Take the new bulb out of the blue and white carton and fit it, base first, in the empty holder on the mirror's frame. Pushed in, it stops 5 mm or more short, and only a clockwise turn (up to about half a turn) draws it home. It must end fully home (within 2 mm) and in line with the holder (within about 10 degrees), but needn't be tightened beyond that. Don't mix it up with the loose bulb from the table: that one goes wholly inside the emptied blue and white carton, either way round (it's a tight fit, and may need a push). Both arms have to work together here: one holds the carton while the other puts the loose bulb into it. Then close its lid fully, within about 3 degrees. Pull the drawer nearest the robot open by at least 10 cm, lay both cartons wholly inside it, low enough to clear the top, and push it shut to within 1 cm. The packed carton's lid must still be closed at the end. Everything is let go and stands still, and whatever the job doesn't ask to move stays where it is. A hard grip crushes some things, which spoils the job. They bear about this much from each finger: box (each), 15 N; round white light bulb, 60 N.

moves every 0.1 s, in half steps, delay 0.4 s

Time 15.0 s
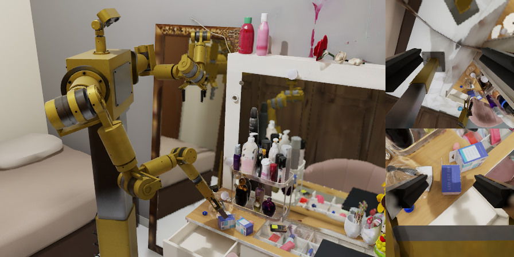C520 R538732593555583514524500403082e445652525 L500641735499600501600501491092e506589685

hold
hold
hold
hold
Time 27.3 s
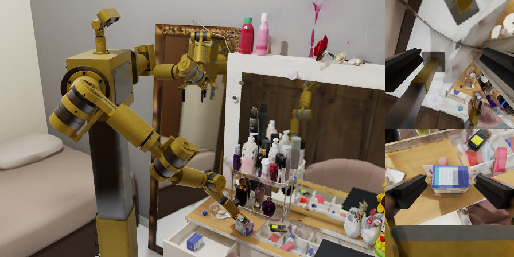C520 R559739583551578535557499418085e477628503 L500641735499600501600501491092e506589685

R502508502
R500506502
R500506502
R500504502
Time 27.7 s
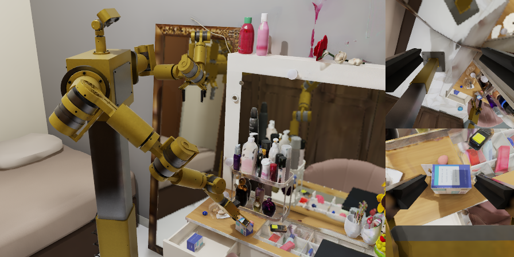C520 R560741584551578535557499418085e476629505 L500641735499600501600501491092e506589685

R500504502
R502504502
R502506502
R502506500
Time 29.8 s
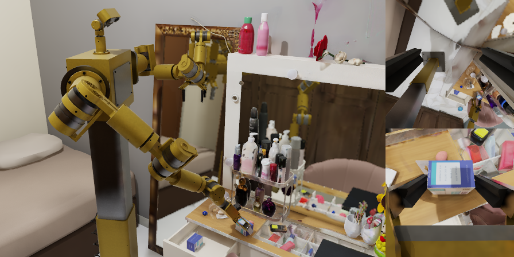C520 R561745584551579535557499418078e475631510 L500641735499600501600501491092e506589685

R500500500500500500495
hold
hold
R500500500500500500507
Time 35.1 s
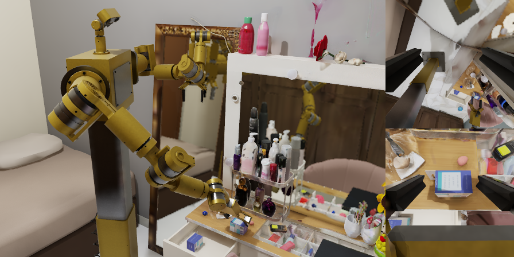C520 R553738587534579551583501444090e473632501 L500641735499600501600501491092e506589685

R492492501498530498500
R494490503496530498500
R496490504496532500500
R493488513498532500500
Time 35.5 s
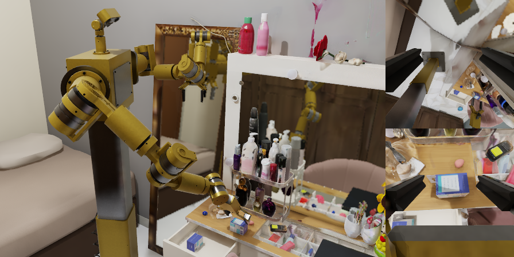C520 R554735586538579548577502436090e475629497 L500641735499600501600501491092e506589685

R493490511500532500500
R491492511500532500500
R489494509498532502500
R487494513500532502500
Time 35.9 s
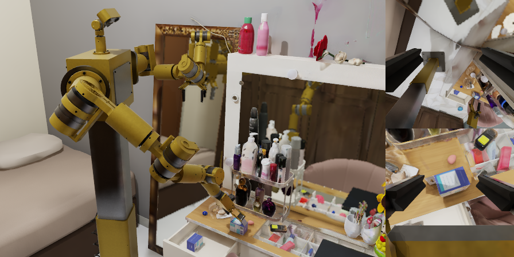C520 R553734585548581535558501418090e477627498 L500641735499600501600501491092e506589685

R489492513500534502500
R487494511498534502500
R489494513500534502500
R489494513500534502500
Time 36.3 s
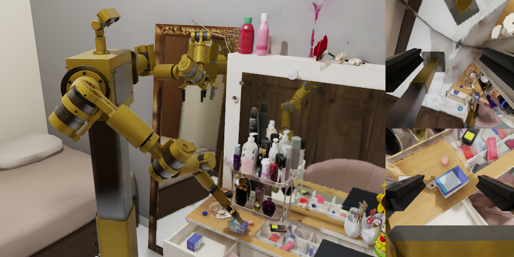C520 R552732585555581521535500406090e475630506 L500641735499600501600501491092e506589685

R489494511500534502500
R487494513500534502500
R491496511500518502500
R493498513
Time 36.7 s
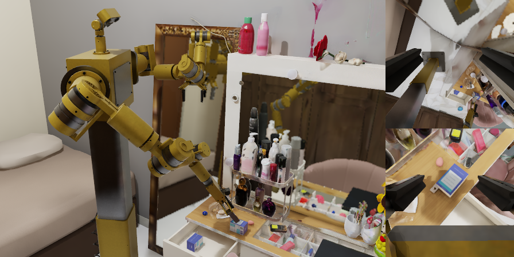C520 R551731585557582505509500400090e473632519 L500641735499600501600501491092e506589685

hold
hold
hold
R506510499
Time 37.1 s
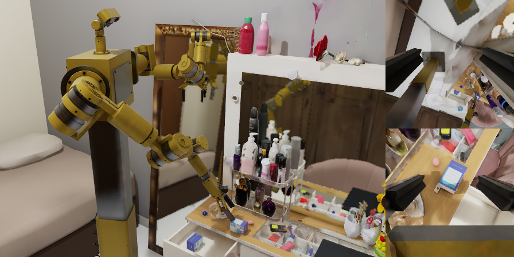C520 R549730586556583495491500400090e471631531 L500641735499600501600501491092e506589685

R510520497
R510524497
R508524497
R508520499
R506518499
R504514500
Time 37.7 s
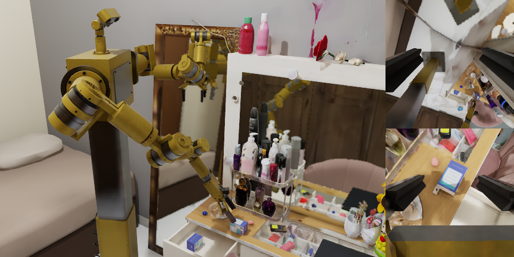C520 R550733586556583495490500400090e470630533 L500641735499600501600501491092e506589685

R504512500
R504512500500502500500
R504512500
R504510500
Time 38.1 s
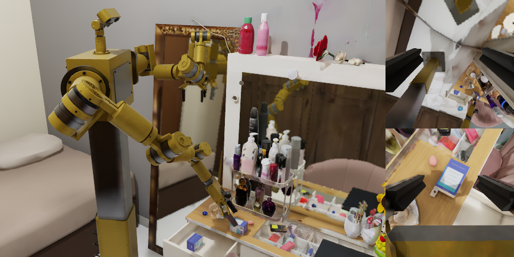C520 R552737585556583495490500400090e469630536 L500641735499600501600501491092e506589685

R504510500
R504510500
R502508502
R502506500
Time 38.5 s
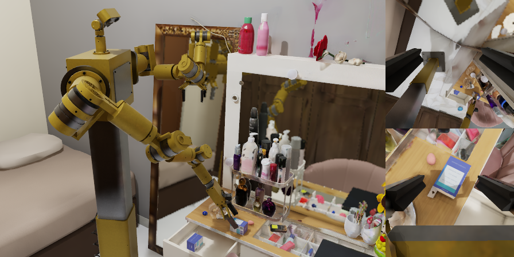C520 R553740585556583494490500401090e469629539 L500641735499600501600501491092e506589685

R502506500
R502506500
R502504502
R502504500
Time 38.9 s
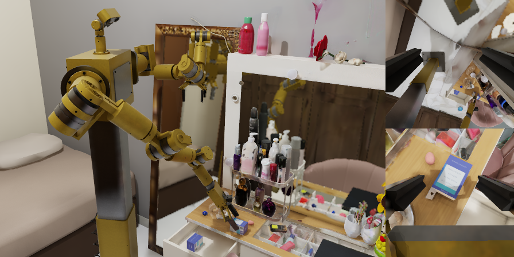C520 R554742585556583494489500401090e468628541 L500641735499600501600501491092e506589685

R500504500
R502504500
R502504502
R502502502
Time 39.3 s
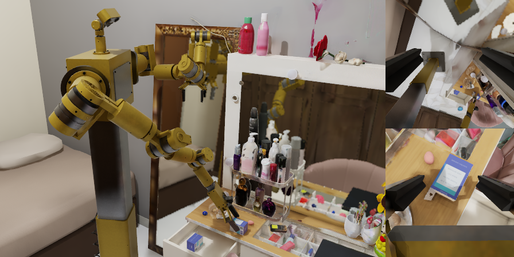C520 R554743585556583494489500401090e468627543 L500641735499600501600501491092e506589685

R500504502e493502511
R502504500e493502511
R496508500
R500506498
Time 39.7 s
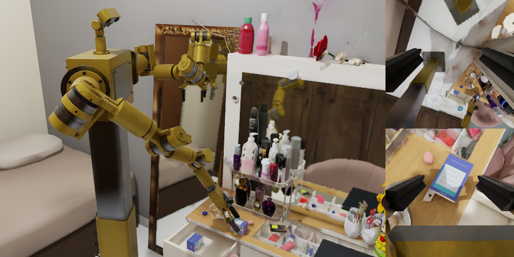C520 R555744585556583494489500401090e468625545 L500641735499600501600501491092e506589685

R500504502
hold
Re492512501
Re492512499
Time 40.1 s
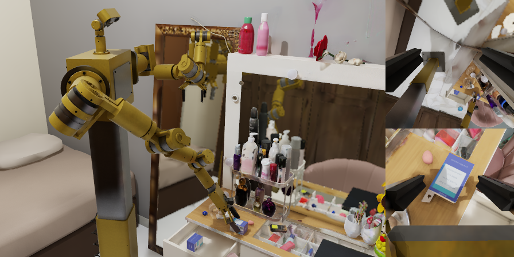C520 R555745584556583494490500401090e467625547 L500641735499600501600501491092e506589685

hold
hold
hold
R502500500500502500495
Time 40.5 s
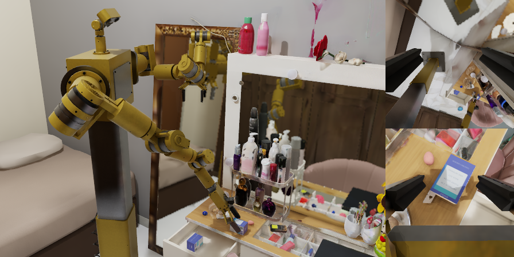C520 R556744585556582494490500401090e467625548 L500641735499600501600501491092e506589685

R502500500500502500495
R498502500500500502494
R498500500500500500494
R502498500500500500494
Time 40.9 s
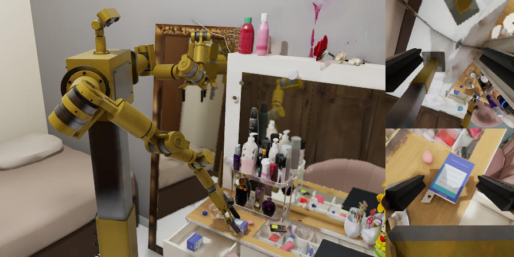C520 R556745584556582494490500401090e467625548 L500641735499600501600501491092e506589685

R502500500500500500494
R500500500500502500494
R498500502500500500494
R498502500500500500494
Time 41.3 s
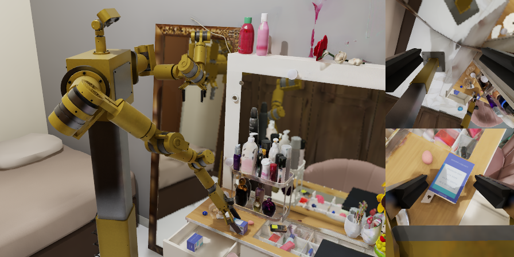C520 R556745584556583494489500401081e467625549 L500641735499600501600501491092e506589685

R502500500500500500494
R500500500500500500494
R500500500500500500494
R500500500500500500494
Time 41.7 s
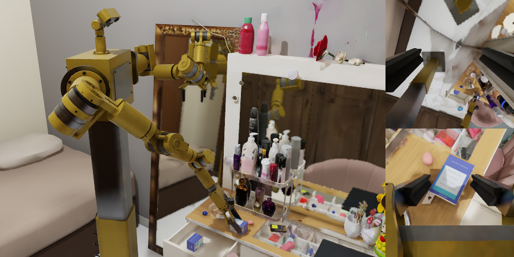C520 R556745584556582494489500401072e467625549 L500641735499600501600501491092e506589685

R500500500500500500494
R500500500500500500494
R500500500500500500494
R500500500500500500494
